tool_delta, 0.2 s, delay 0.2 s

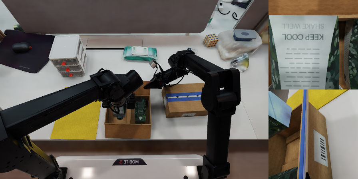R 61 602 367, -90 35 -28, 1 65 76, 4. L -56 574 266, -1 96 28, 100 2 -3, 49. Camera 704, 0 86 50, 100 -1 0

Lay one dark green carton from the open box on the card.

R500500500500500500496 L501493499500501499491
